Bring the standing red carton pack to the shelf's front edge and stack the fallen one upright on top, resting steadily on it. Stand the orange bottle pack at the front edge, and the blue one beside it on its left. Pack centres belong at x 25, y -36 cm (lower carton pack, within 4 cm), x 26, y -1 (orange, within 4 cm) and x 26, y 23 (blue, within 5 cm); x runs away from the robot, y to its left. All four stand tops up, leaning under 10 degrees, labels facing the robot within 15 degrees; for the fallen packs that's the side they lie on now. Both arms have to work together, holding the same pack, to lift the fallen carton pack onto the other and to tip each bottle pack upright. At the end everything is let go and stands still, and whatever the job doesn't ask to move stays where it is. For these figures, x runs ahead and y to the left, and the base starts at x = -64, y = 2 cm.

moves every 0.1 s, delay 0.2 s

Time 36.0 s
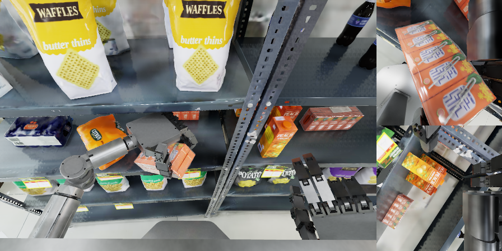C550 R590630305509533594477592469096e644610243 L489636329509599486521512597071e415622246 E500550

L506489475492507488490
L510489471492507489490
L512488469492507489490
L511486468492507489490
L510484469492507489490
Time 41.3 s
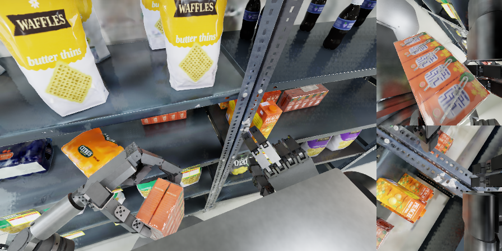C550 R559630331476533591489592463096e632609291 L482614285566562457535525590070e424621205 E480550

B504520514
B504520514
B504520514
B504520514
B504520514
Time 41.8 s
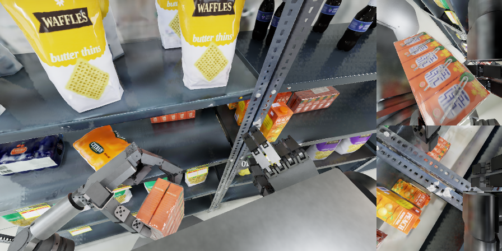C550 R558630332477533591489592463096e629610292 L480614287566562457536525590070e421622207 E480550

B505520514
B505520514
B504520514
B504520514
B504520514
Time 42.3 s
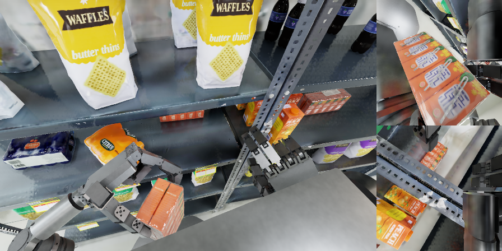C549 R558630330476533591489592463096e630609290 L481614284566562457535525590070e422622204 E480550

B504520514
B504520514
B504520513
B503520513
B503520514
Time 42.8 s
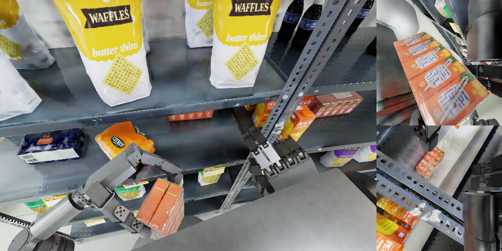C549 R560632330476533591489592463096e632612290 L483616283567562458535525591070e425624203 E480550

B503520514
B503520514
B502520514
B502520514
B502520514
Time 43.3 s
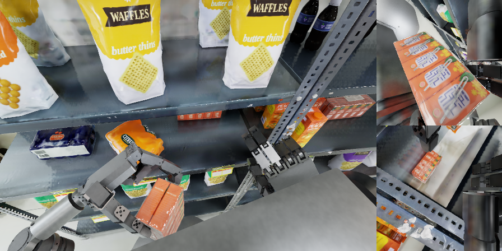C549 R559630333476533591489592463096e631609293 L481614287566562457535525590070e423621207 E480550

B502520514
B502520514
B502521514
B501521514
B501521514
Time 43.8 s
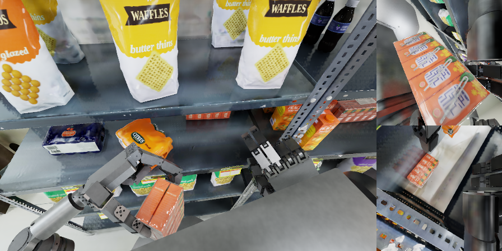C549 R556628333476533591489592463096e629608293 L479612287566562458535525590070e421620207 E480550

B501521514
B502520514
B502520514
B502520514
B501521514
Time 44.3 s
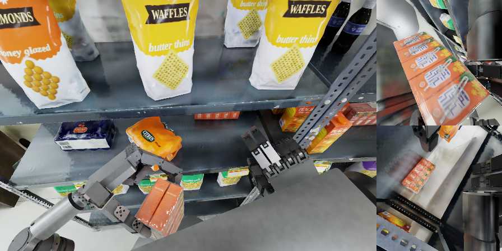C549 R555628331477533591489592463096e627608291 L478612286566562457535525590070e419620205 E480550

B501521514
B501521514
B502521514
B502520514
B502520514
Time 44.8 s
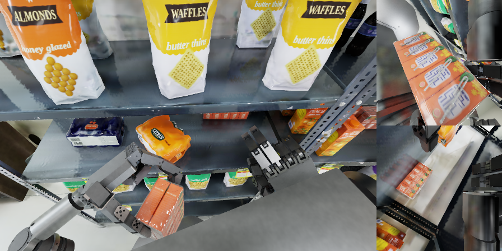C550 R558631332477533591489592463096e630610292 L480615287566562457536525590070e421622207 E480550

B502520514
B501516510
B500511506
B500506504
hold
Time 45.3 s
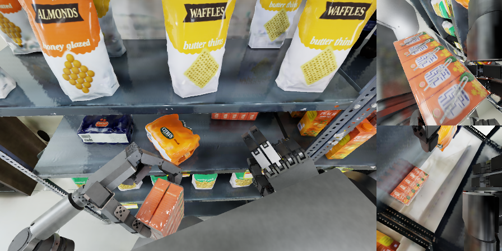C549 R556629331477533591489592463096e628609290 L478613285566562457536525590070e419621206 E480550

hold
hold
hold
R509502507496502500500
R519503514493505500500
R529505523490509500500
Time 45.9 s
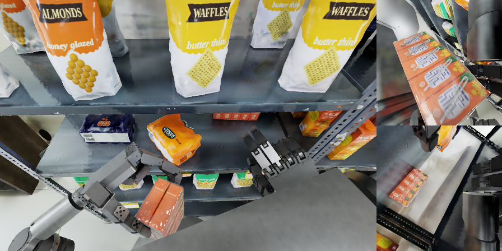C549 R557629331477535591488592462096e629608290 L479613286566562457536525590070e419621206 E480550

R535507530486512500500
R537509539483516500500
R536510543482517500500
R529512546482519499500
R521513546483520498500
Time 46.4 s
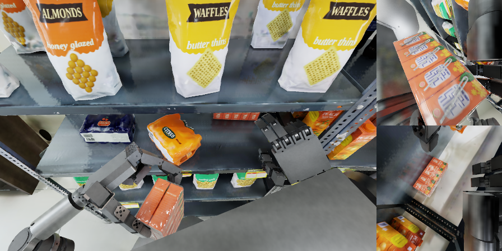C549 R573633347497556583478580445096e638602288 L479613286566562457536525590070e419621206 E480550

R510513544484519499500
R503514544485519500500
R495512538488516500500
R491512534490515500500
R489511529491513500500
